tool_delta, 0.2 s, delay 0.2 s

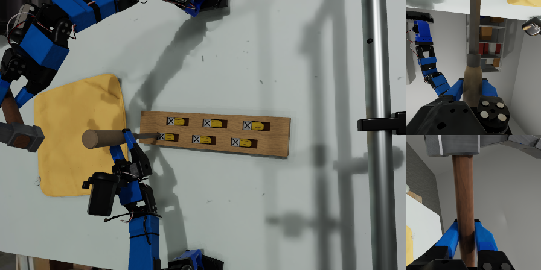R -471 324 49, -62 -5 -78, -25 -93 26, 16. L -392 515 -15, -30 0 95, -95 3 -30, 29. Camera 699, -38 93 -1, 93 38 0

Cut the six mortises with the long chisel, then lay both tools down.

R499498501501499500484 L511500500500500500471
